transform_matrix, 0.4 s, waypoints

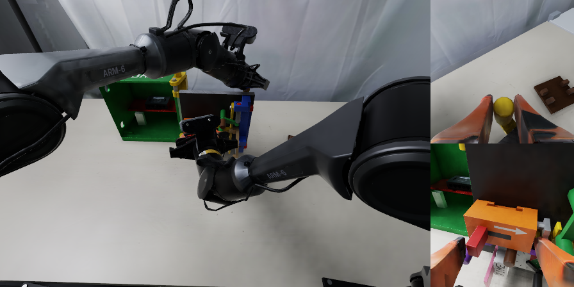R 381 29 124, 93 22 -31, 22 -97 -1, 77. L 465 -98 243, 63 -53 -57, -65 -76 -1, 20. Camera -14 -12 481, 72 0 -70, 0 -100 0
right matrix: 0.306 0.224 0.925 0.381 0.059 -0.974 0.216 0.029 0.950 -0.011 -0.311 0.124; gripper: 0.077
left matrix: 0.431 -0.648 0.628 0.465 -0.374 -0.761 -0.530 -0.098 0.822 -0.007 -0.570 0.243; gripper: 0.020

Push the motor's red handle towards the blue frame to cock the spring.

right matrix: 0.304 0.219 0.927 0.388 0.034 -0.975 0.219 0.031 0.952 -0.035 -0.304 0.125; gripper: 0.078
left matrix: 0.431 -0.648 0.628 0.465 -0.373 -0.762 -0.530 -0.098 0.822 -0.006 -0.570 0.243; gripper: 0.000
